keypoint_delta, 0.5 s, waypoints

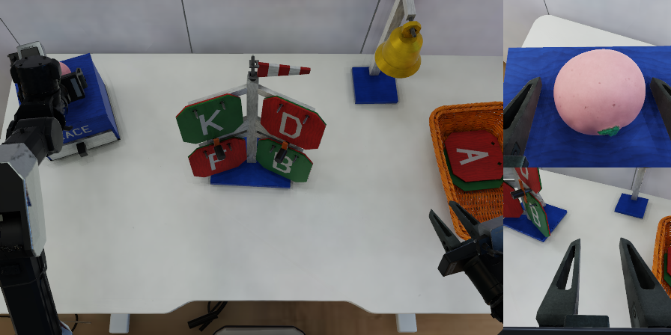R 301 766 223, -37 27 89, 92 1 39, 34. L -394 891 540, -26 57 78, 95 0 32, 95. Camera 1035, 0 93 36, 100 0 0

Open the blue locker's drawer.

R500500500496500498504500502 L506487481505498502496498499
